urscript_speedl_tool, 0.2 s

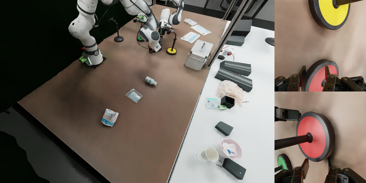R 146 736 1075, 0 78 63, -3 63 -78, 42. L 250 735 1138, -15 76 -63, -7 -64 -76, 43. Camera 765, 1 82 57, 100 -1 0

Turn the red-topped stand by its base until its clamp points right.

speedl(in_tool([0.000, 0.000, 0.000, 0.00, 0.00, 0.00]), a=5) # right
rq_move(133) # right
speedl(in_tool([0.000, -0.005, -0.010, 0.02, 0.02, 0.01]), a=5) # left
rq_move(131) # left
